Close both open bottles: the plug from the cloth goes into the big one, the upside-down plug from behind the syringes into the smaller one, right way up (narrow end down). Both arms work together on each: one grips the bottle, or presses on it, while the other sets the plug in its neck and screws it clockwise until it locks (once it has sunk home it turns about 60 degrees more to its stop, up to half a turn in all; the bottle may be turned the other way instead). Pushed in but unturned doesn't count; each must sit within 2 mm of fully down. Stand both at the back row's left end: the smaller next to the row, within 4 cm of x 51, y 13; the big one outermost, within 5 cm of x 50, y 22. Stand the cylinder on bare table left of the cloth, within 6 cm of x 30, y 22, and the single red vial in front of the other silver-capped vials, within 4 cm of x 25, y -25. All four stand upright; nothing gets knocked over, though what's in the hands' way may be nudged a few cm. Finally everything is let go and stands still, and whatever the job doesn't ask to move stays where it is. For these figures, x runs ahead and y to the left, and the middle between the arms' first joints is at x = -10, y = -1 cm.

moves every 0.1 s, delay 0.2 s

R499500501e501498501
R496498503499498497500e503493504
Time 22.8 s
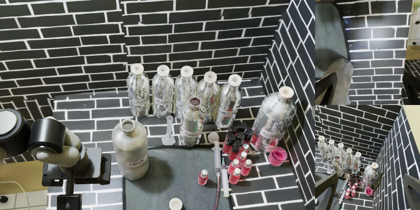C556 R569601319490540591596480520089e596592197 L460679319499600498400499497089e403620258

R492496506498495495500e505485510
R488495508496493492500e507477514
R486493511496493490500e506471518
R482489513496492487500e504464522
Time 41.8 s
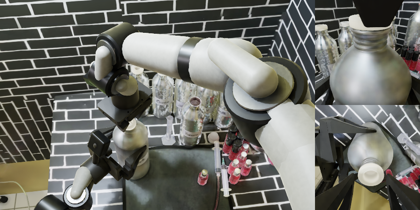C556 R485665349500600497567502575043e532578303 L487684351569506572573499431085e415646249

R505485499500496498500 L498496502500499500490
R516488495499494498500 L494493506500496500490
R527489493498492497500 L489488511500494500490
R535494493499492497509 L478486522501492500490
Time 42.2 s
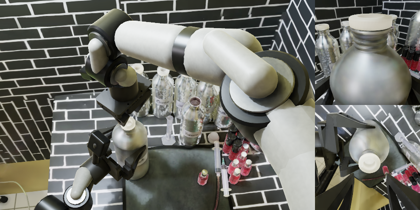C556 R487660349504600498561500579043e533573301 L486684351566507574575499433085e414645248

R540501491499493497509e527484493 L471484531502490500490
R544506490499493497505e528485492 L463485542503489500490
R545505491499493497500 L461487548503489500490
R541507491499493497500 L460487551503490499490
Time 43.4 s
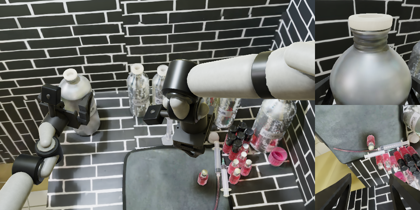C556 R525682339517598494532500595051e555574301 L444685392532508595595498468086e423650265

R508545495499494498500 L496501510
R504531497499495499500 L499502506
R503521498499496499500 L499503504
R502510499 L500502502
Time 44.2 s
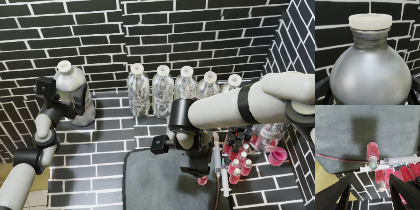C556 R529702337520598494523501597051e554587306 L442685397531505595595498469086e428651270

hold
hold
hold
R502503501 L499501500500500501514
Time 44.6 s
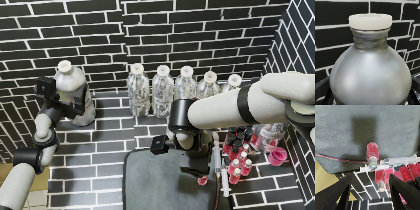C556 R529702337520598494522501598051e554587306 L442685397532505595595499468086e428651270

R503506501 L499501500500500501506
R504510501 L499501499499499500505
R503514500
R504518500 L498497497
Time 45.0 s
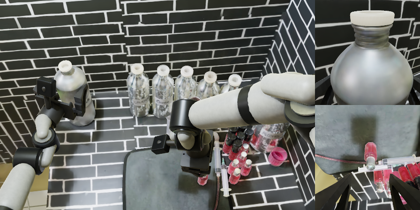C556 R530704338520598495522501598051e553588306 L442687396532507595595499468089e428651270

R504521499 L498495495
R504521498 L495497487
R503520497 L492497480
R503519497 L489498473
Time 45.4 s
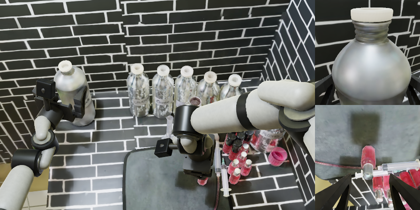C556 R532711339520598494522501597051e553594307 L441686394532507595595499468089e425651267

R504519498 L488499469
R503516499 L487498471
R502514499 L488498475
R501510499 L492497483
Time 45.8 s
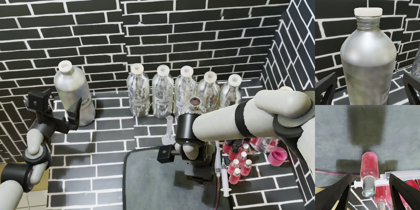C556 R533718338520598494522502597051e553599307 L438686383532507595595499468089e419649259

R500507499e505509500 L495497488
R500503500501500500465e505506500 L497496495
R499501499501501500465 L498496499
R504500499500501499478 L499495501
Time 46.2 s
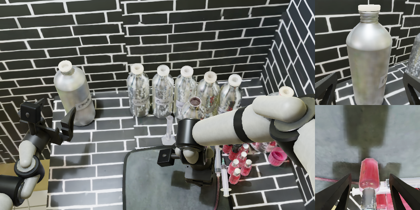C556 R532721339519598495521501598038e553602307 L436687377532508595595499468089e416647254

R503499499500501499494 L499495501
R502500498500501499493 L499495501
R502500498499501499493 L499496501
R502496499 L499497501
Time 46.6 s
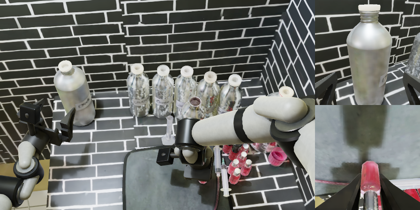C556 R533721339520598496521500598024e554602307 L436686377531507595595499469089e416647253

R500493499
R500486499
R500481500
R501483501
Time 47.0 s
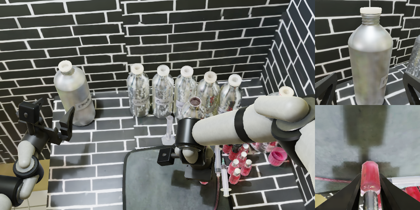C556 R533719338520598495521500598024e554601307 L435686378531507595595499469089e416647253

R501487501
R500493500
R499497499
R498499499
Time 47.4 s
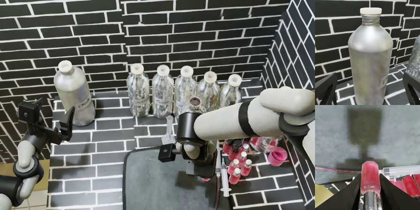C556 R534714339521598496521500598024e555597307 L435686378531507595595499469089e416647253

R498499499
R498499499
R498499499
hold
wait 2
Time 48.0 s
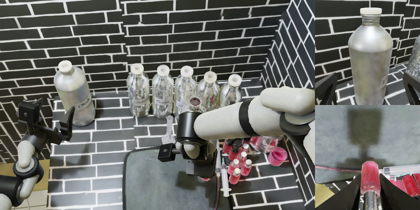C556 R534714338521598495522500598024e555596307 L435686378531507595595499469089e416647253

R503499496501501500490 L506501497500502501460
R506498492500502500490 L512502494499504501460
R513498486500505500504 L524506488497508503467
R519497482501507500500 L533510482495511504488
R529499479501510500500 L545515475493515506500
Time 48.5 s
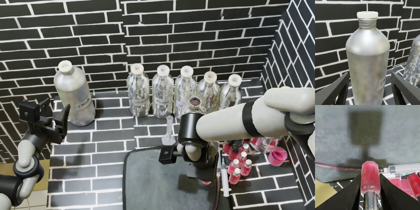C556 R535713335520598494525501597024e559595306 L438684377534507594594500466043e415645253

R535501479501511499500 L551516472492517507500
R543504486501512499500 L555515473492519507500
R545507489500513499500 L554514476492519507500
R543511497500512500500 L554512484493519507500
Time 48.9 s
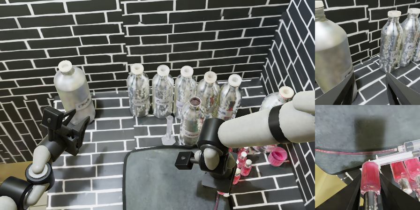C556 R547713327519598491539501592024e568594304 L458689367552519583585502447042e412643253

R539514501500510500500 L556511489494519507500
R530515502500507500500 L558511496494518506500
R525515502501505499500 L559512501494518506500
R513514500 L551510505495515505500
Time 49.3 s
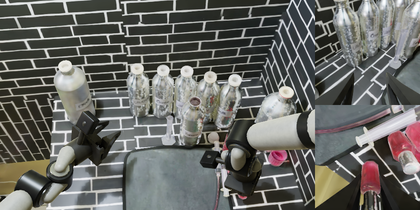C556 R561716327517598488552501586024e574595301 L480694362569532565568502427042e415643257

R506513500 L543509505495513504500
R503509501 L531508502496510503500
R502507501 L522506501498507503500
R500504501 L511505499499504502500
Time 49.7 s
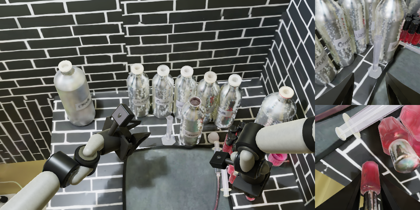C556 R565720327517598488555501584024e576598301 L496697365577539551555500416042e421646265

R500503502 L504506498499502501500
R500502502 L502505497
R500502502 L502505497
R500502502 L502504497
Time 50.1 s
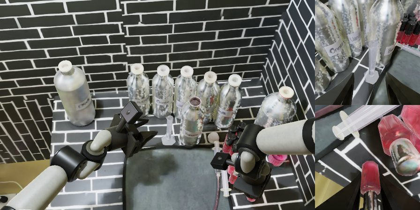C556 R565721327517598488555501584024e576599301 L498698365577540549553501415042e423647267

R501502502 L502504497
L502504497
L501502498
hold
